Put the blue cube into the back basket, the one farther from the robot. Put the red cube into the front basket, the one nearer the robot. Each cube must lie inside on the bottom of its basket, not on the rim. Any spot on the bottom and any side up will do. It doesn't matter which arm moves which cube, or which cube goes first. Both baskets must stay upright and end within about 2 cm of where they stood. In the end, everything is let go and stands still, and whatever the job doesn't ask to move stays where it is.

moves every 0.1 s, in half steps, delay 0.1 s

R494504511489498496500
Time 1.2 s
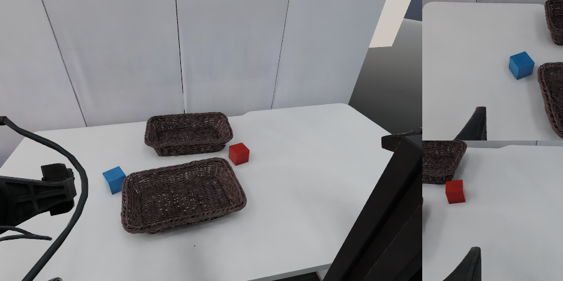C535 R585558338471549582595503532100 L436557309480549585597497524099

R486508519477496493500
R477512532466494489500
R471512539460492487500
R466512546456490485500
R461512551456490485500
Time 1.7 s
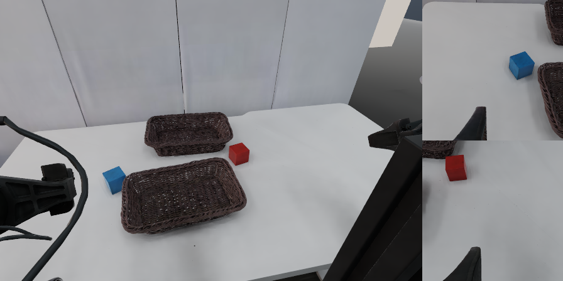C535 R581560344472566570594504534100 L436557309480549585597497524099

R456516556458490485500
R453520560459492483500
R454522562463496482500
R454524564467496483500
R454526562471496484500
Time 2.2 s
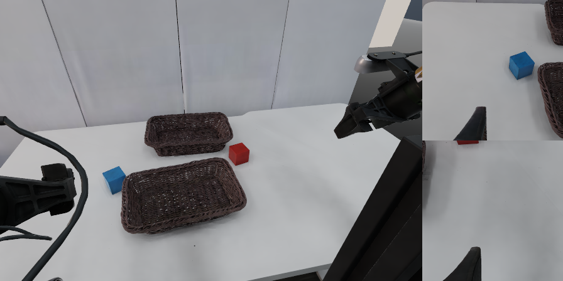C535 R570565357477587543592505539100 L436557309480549585597497524099

R453528560475496484500
R453530558476496487500
R453532558478496487500
R453536558480498488500
R452536555482498488500
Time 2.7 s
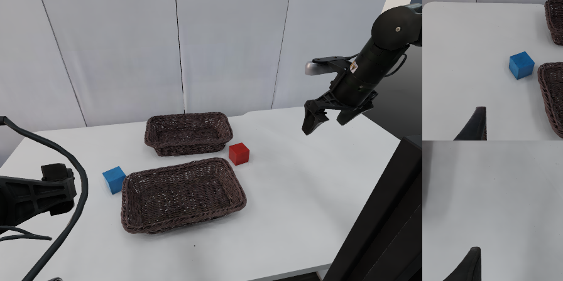C535 R560571368484595527591504541100 L436557309480549585597497524099

R450538555484498490500
R452540553486498491500
R452540551488498491500
R450542551489498492500
R450542551489498492500
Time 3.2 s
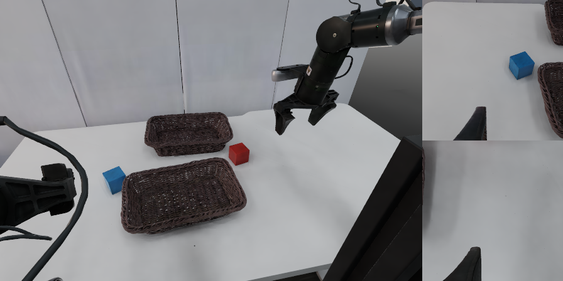C535 R549579380489598517590503543100 L436557309480549585597497524099

R450544551491500492500
R453546549491500494500
R453546547493500494500
R453546547495500495500
R451546547495500495500
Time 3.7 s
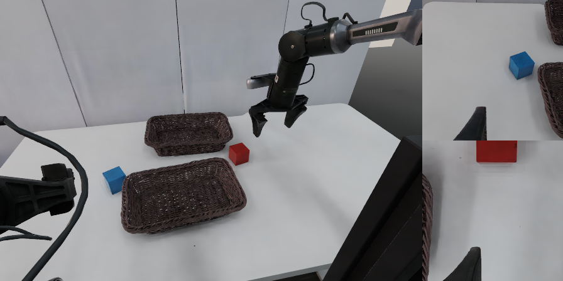C535 R537589392492599512590502543100 L436557309480549585597497524099

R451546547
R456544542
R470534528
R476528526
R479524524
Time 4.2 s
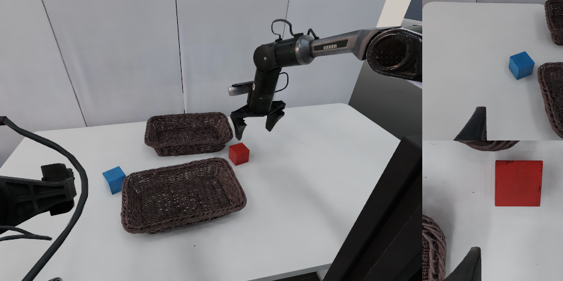C535 R528597400492599511590502543100 L436557309480549585597497524099

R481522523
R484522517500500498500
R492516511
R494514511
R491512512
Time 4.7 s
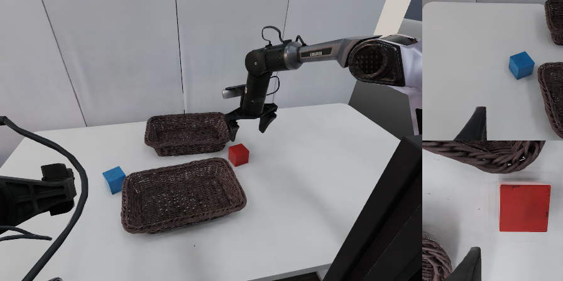C535 R525600403492599511590502543100 L436557309480549585597497524099

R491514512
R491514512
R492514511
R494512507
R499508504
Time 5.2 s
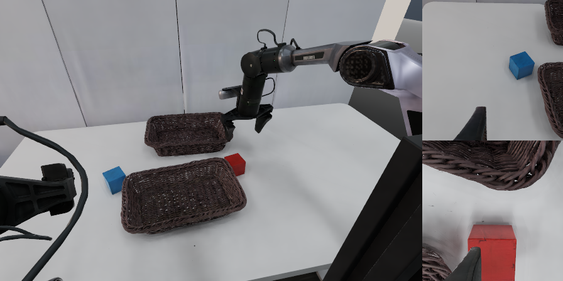C535 R522602405492599511590503543100 L436557309480549585597497524099

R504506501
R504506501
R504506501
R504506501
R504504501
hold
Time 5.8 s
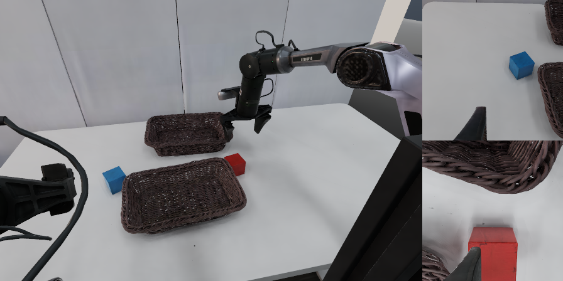C535 R522602405492599511590502543100 L436557309480549585597497524099

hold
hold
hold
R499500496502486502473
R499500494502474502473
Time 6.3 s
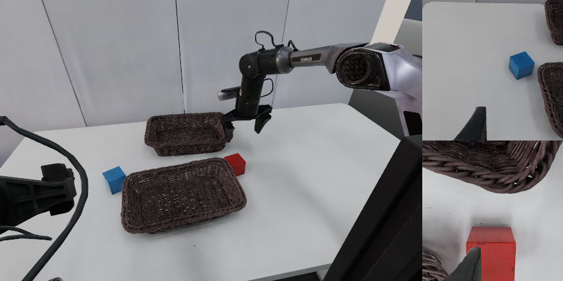C535 R522603405493599511590502544093 L436557309480549585597497524099

R498500489502460502486
R496494491504454503500
R494490491505452505500
R494490491505452507500
R494490491503452507500
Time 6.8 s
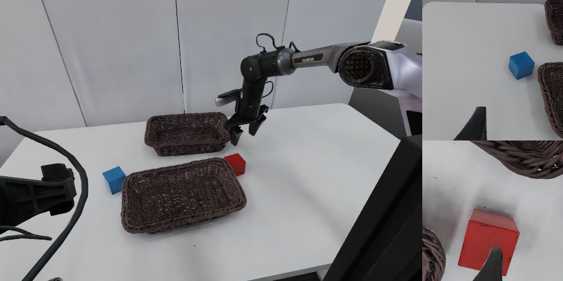C535 R522604403491599509574501567073 L436557309480549585597497524099

R494490491503450507500
R496490491505452505500
R496490491505452505500
R496490491505452507500
R496492491503452507500
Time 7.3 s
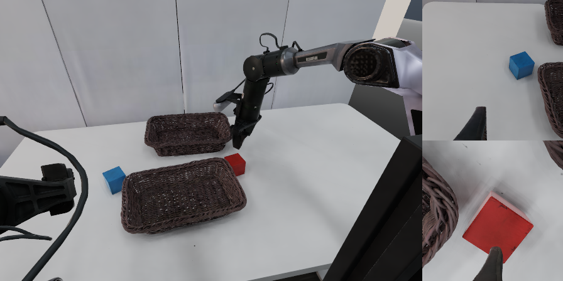C535 R520604399487599505547501588073 L436557309480549585597497524099

R498492491503452507500
R498490491503452505500
R498490489503452505500
R501490488503452505500
R501492488503452505500
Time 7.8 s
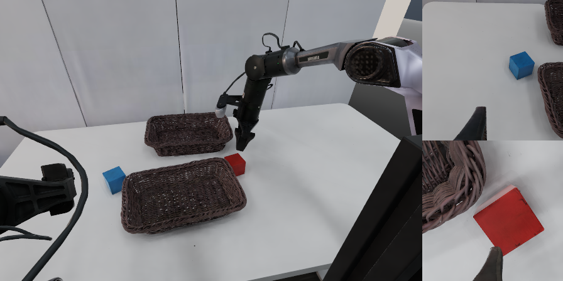C535 R519603397484599502513501599073 L436557309480549585597497524099

R501492486501452504500
R501492486501452504500
R501492484501452504500
R501492486501456504500
R501492488501460504500
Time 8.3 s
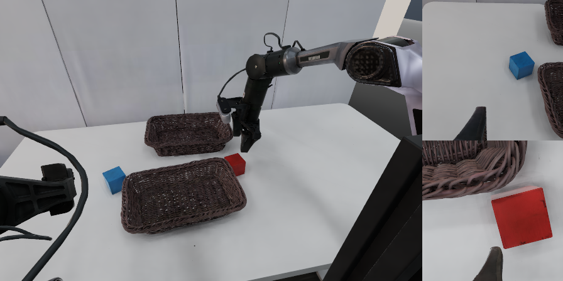C535 R519603393482598497476499597073 L436557309480549585597497524099

R502492490499466504500
R502492492499472504500
R501492496499482504500
R500494498499492504500
R500494500
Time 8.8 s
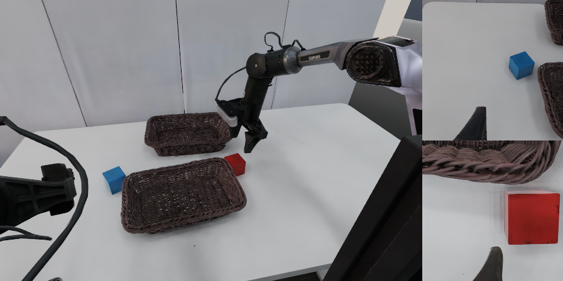C535 R519603392483598494459498591073 L436557309480549585597497524099

R500494500
R500494500
R500494500
R500496500
R500496500
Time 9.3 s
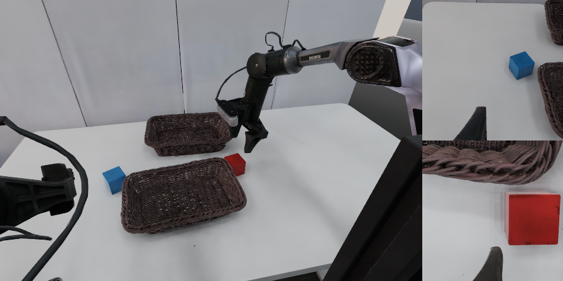C535 R519603392482598493458498591073 L436557309480549585597497524099

R500496500
hold
hold
hold
hold
hold
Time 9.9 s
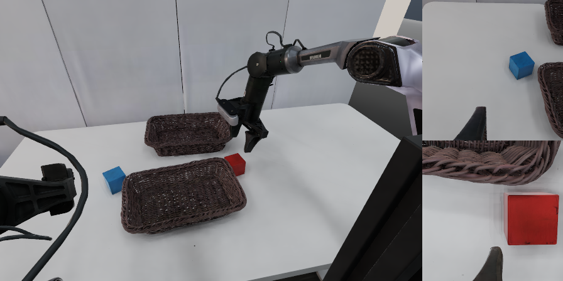C535 R519602392481598493459498591073 L436557309480549585597497524099

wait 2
R496520499498500498500
R492540498497500495500
R487562495495500493500
R487576495493500492500
R486560497497500495500
R486552499
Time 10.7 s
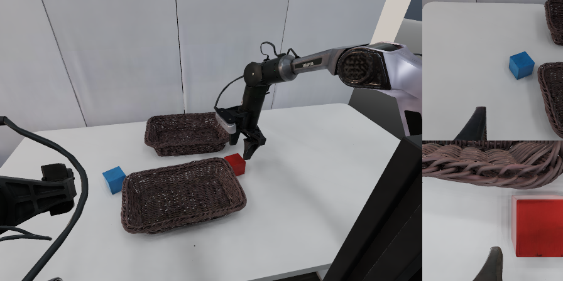C535 R519611390484598489458503591073 L436557309480549585597497524099

R486548499
R488550498
R491542494
R493536492
R493534492
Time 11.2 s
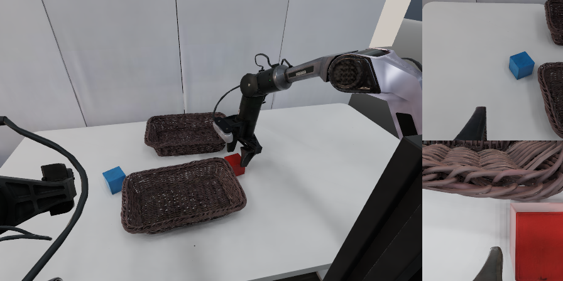C535 R517616391484598490459502591073 L436557309480549585597497524099

R493536492
R493536492
R493534492
R491534492
R493530492
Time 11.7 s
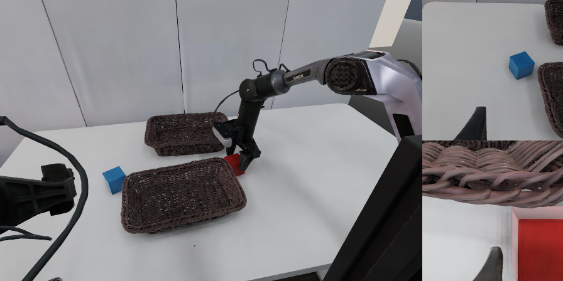C535 R517620391484598491459502591073 L436557309480549585597497524099

R493524492498500498460
R495518493498500498460
R495516493498500498460
R495514493498498498460
R495516493500498498460
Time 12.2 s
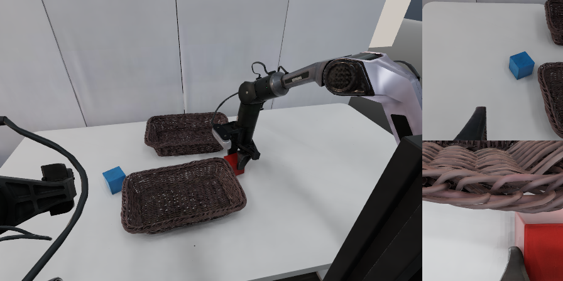C535 R516621391484598491459502591049 L436557309480549585597497524099

R495514493500500498460
R497514495
R499514496
R501514496
R501512496
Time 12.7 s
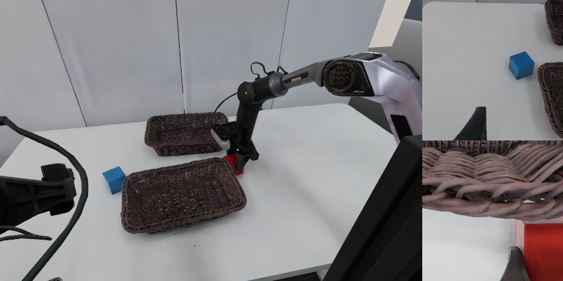C535 R516621391484598491459502591049 L436557309480549585597497524099

R503490496
R506468499
R506432499
R506396501500502500490
R494368499507508506490
R485362493514514511490
R469390473512514511490
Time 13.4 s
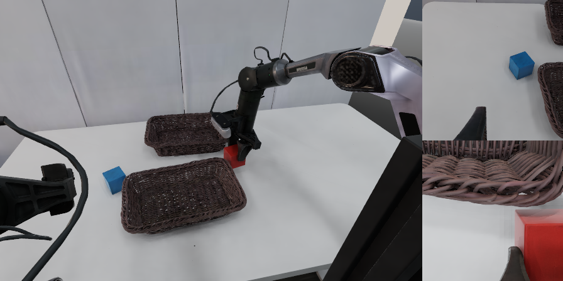C535 R515606389483598492462501593049 L436557309480549585597497524099

R458420456509512508490
R453454443502510502490
R454472439498508500490
R454482439496508499490
R455484440496510499490
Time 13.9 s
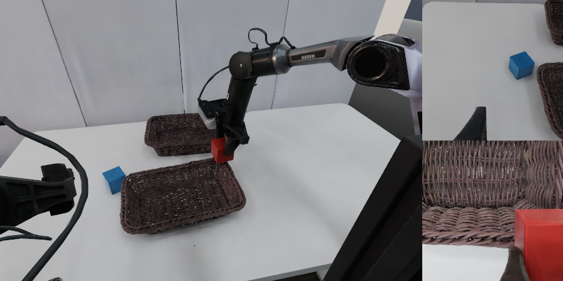C535 R504598379481598495468499595049 L436557309480549585597497524099

R455490442496510499490
R455498442496510497490
R456512446496510497490
R458522448497510495490
R464532460498508498490
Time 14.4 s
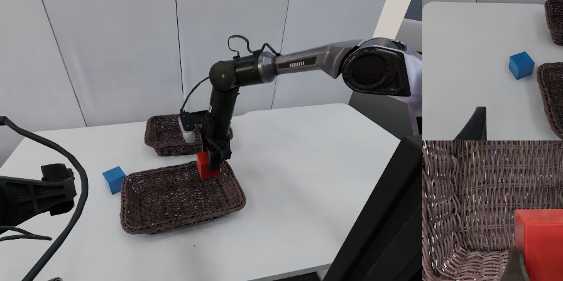C535 R495601365484598491474504596049 L436557309480549585597497525099

R467536473502508500490
R476528487504506503490
R485526495504504503490
R490524500
R493522503
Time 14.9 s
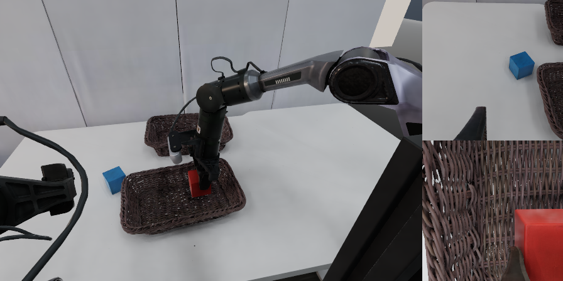C535 R490609360485598491477505597049 L436557309480549585597497525099

R493518503
R495510503
R495506503
R495506503504502501490
R495508503
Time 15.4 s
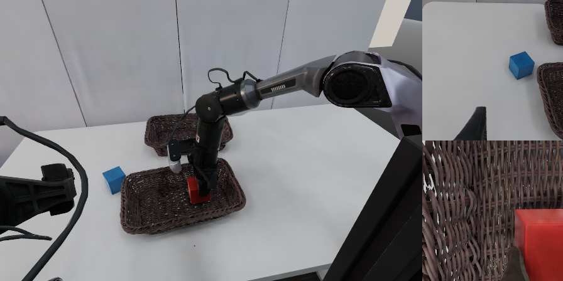C535 R490614359485598492477505597049 L436557309480549585597497525099

R495508503
R497504505
R497498505
R499494506
R499494506
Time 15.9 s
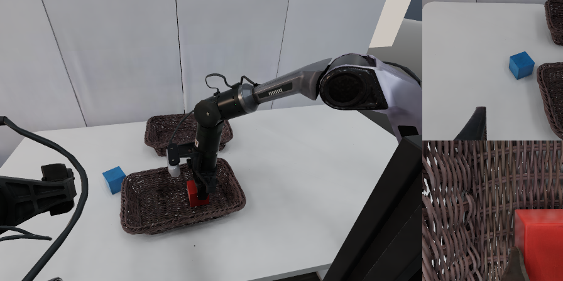C535 R489616359485599492478504597049 L436557309480549585597497525099

R499494506
R499494506
R499496506
R499496504
R499496504
R502496502
R500496502
R500496502
R500496502
R500496502
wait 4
R500498500502500502528 L501508513487506501471
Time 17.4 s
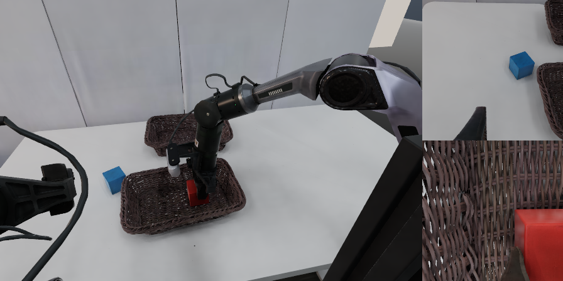C535 R489616359485599493478503597049 L436557309480549585597497525099

R500498500502500502528 L502516527476510505471
R510480500502500500523 L502522539466518507484
R522464501 L504520548461522508500
R539448500500506500524 L505518556464526507500
R551440499498514500524 L504518560464530505500
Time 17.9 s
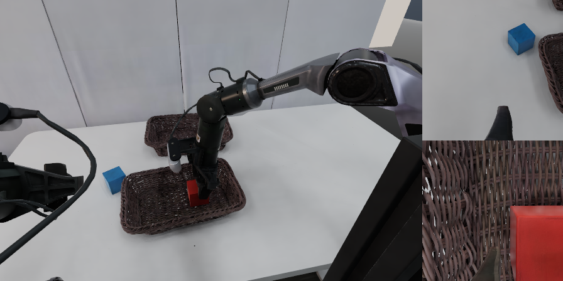C535 R491610359482598495478500598088 L436564315486568572599506513071

R565446501498524498511 L501520566467532501500
R571454501498532498500 L498522567469534502500
R577464502500534498500 L495526573471536500500
R580470500500536498500 L492528576474538499500
R577478504502534500500 L487532579478538497500
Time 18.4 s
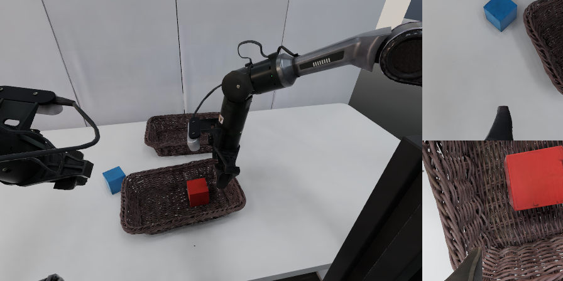C535 R505599360482598499498500600099 L436571327501585552599506487071

R572482507502534502500 L487534581480538496500
R560490506502528502500 L485536581487538493500
R550494504502524500500 L481538580489536494500
R530498502502514500500 L480542577493536494500
R514502503500508500500 L480544576495534493500
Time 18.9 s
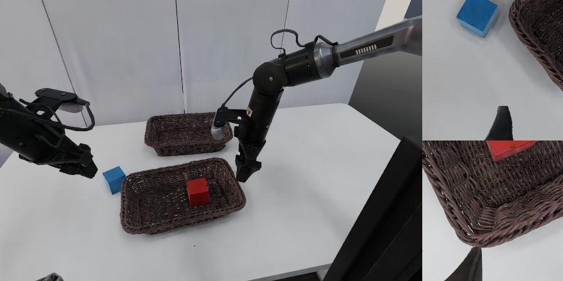C535 R517595361481598504517499598099 L433581342517591536592498461071

R504504503 L478546575499534494500
R502504502 L479548573501534494500
R502504500 L479550571503532495500
R502504500 L477552569505530495500
R500504500 L478554567507530495500
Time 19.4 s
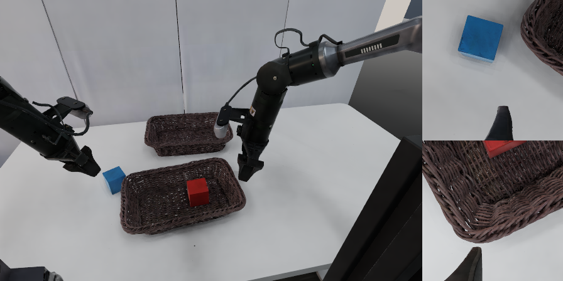C535 R517595361481598505519499598099 L429591354528591530581494442071

L479550561507528495500
L486536546507520495500
L490530539507516495500
L491526535507514495500
L491526533507512497500
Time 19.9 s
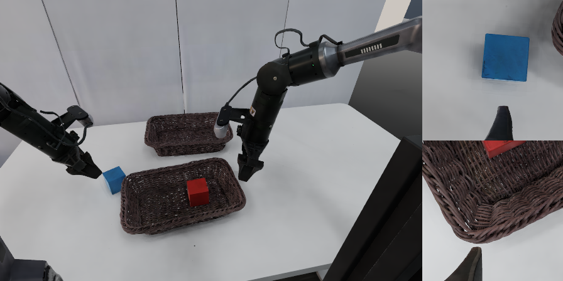C535 R517595362481598505519499598099 L425600363535589527570494429071

L492522529507510497500
L495514522505506497500
L496512520505506497500
L496510518504504499500
L496512518504504499500
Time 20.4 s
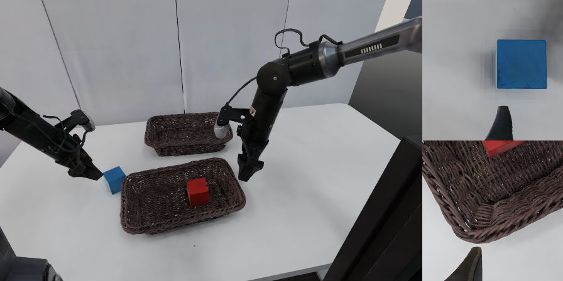C535 R517595361481598505519499598099 L424605368538588527564496424071

L496512518505504497500
L496512518503506496500
L499508516
L499504512
L503500507
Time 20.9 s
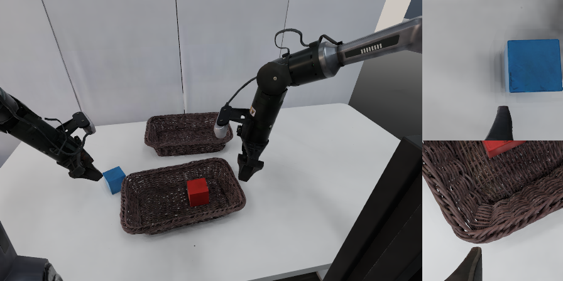C535 R517595361481598505519499598099 L423607370538588527562497422071

L505498505
L505498503
L503498505
L505498503
L504500501
L504500499
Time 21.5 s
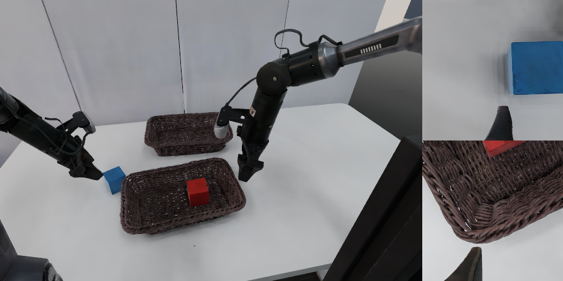C535 R517595361481598505519499598099 L423608371539588528562497422071

hold
hold
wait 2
L504516509
L510532520
L514548530
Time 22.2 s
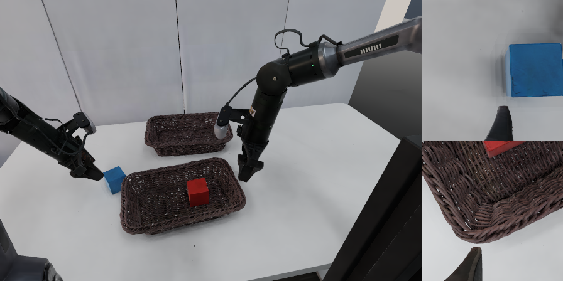C535 R517595361481598505519499598099 L424610371541587527562495422071

L518554532
L513540527
L512536523503498505500
L510532520503498505500
L510530519
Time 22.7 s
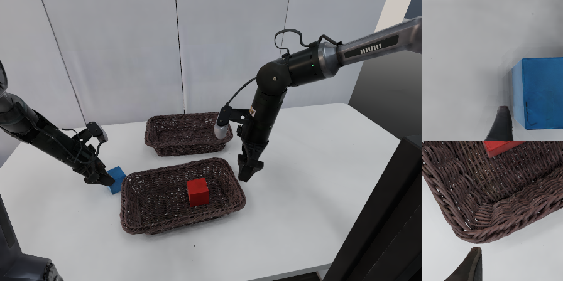C535 R517595361481598505519499598099 L427618375541587526562495422071

L506520511
L504518509
L504516509
L506518509
L506518509
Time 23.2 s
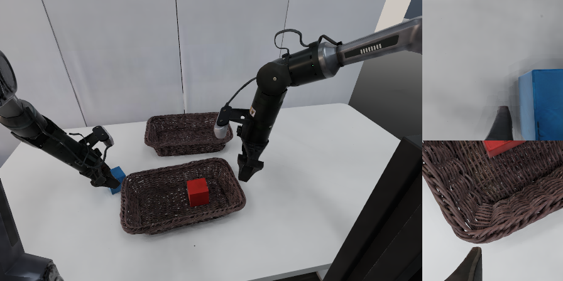C535 R517595361481598505519499598099 L429622377540587527562495422071

L504518509
L504516509
L502512509
L501506506504500503460
L499500506504500503460
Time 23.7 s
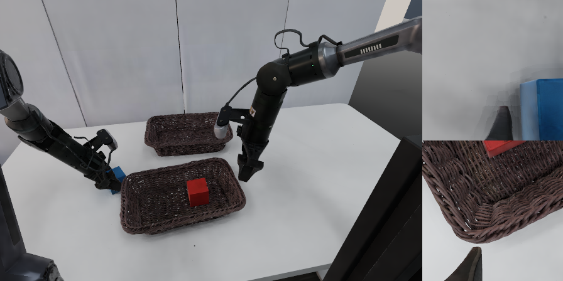C535 R517595361481598505519499598099 L430625377541587527562495422056

L497500504502500502460
L497500504502498502460
L497500504502498502460
L498500502502500502460
hold
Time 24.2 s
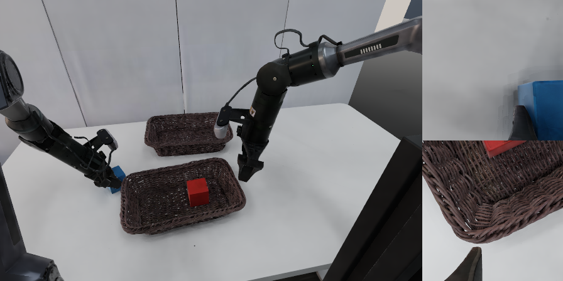C535 R517595361481598505519499598099 L430625378540587528562496422050

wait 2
L505480507
L511460515
L521430525500496500490
L528406532500492500490
L535406536500486498490
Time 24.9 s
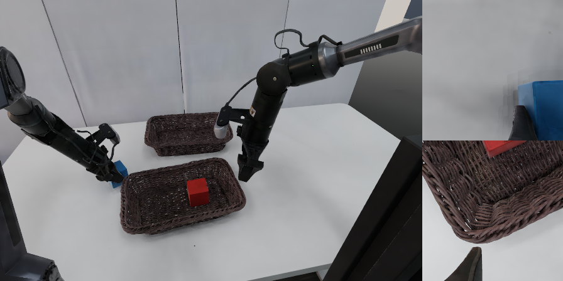C535 R517595361481598505519499598099 L432620381538588529564498423050

L539416537498482498490
L542430542498478498490
L544438544496478497490
L547444549498476498490
L546450553498476500490
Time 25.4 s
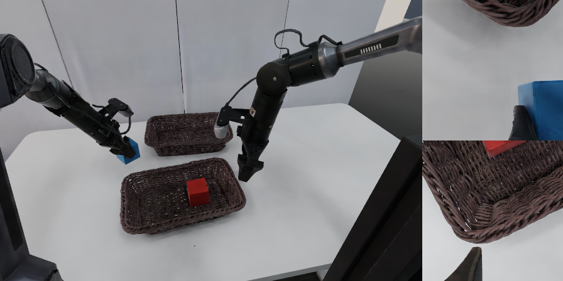C535 R517595361481598505519499598099 L441606391534588534575497433050

L547456557500476500490
L546464561500474500490
L548476561500474500490
L546486563500472502490
L546490565500472502490
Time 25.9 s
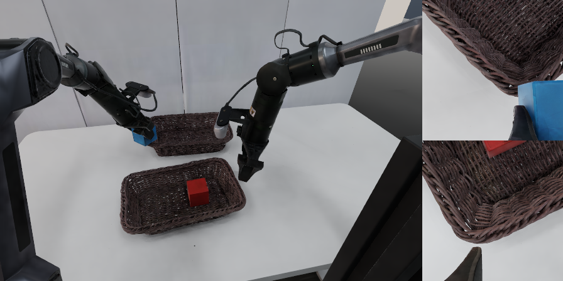C535 R517595361481598505519499598099 L451600402528588538583497445050

L545490567500472500490
L545494567500472500490
L545496567500474500490
L546504563500474502490
L545510558498474502490
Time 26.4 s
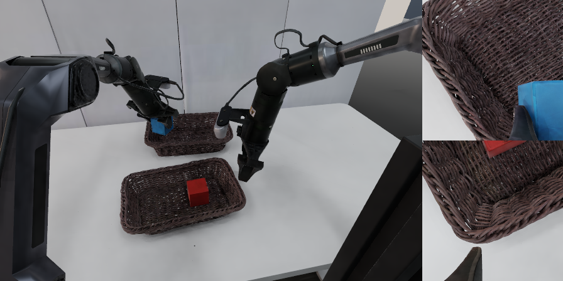C535 R517595361481598505519499598099 L462600416520588542592498461049

L543522556498472502490
L540530553498472502490
L532542543500476502490
L521546535500482502490
L511536525500488502490
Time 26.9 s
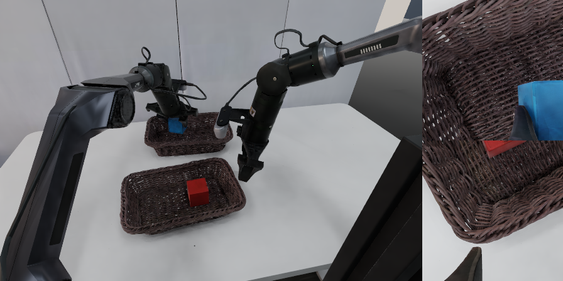C535 R517595361481598505519499598099 L472609427512589544597498477049

L503530517502492502490
L498522512
L498518512
L499514514
L499510512
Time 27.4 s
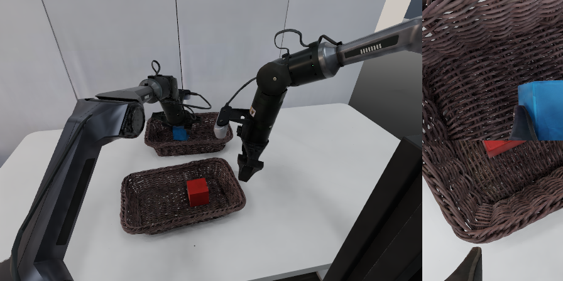C535 R517595361481598505519499598099 L474617428510590543598498480049

L499506512
L499502514
L499502516
L497506514
L498508510
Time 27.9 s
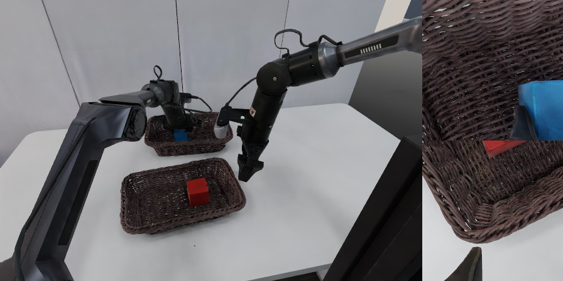C535 R517595361481598505519499598099 L474619429510589544598498480049

L497506505
L495506503
L495508503
L495506503
L496506501
L496506501
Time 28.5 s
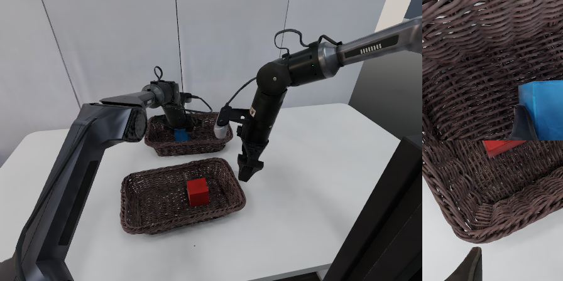C535 R517595361481598505519499598099 L474619430510589545598499480049

L496506501
L496506499
L496506499
L496506497
L498504498
L498504498
L498504498
L498504498
L498504498
L498504498
L498504500
L498504500
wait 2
L498502500498500500527
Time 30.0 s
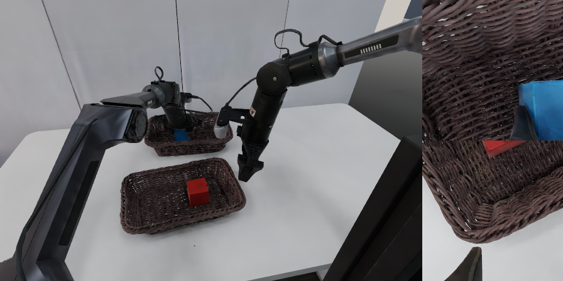C535 R517595361481598505519499598099 L474619431509589545598499481049

L498502498498500500527
L500502498498500500522
L502484502502500498505
L503474507
L503476507
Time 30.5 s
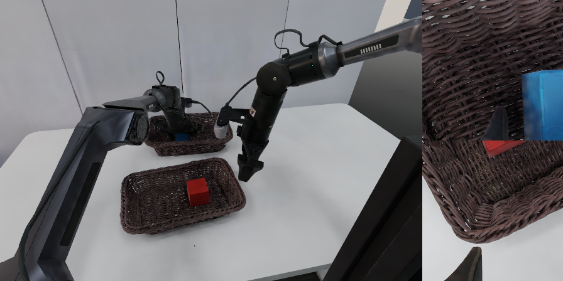C535 R517595361481598505519499598099 L474624429509590542598499481075

L503478507
L501464504
L502454502
L500436492502500500524
L497420483500500500524
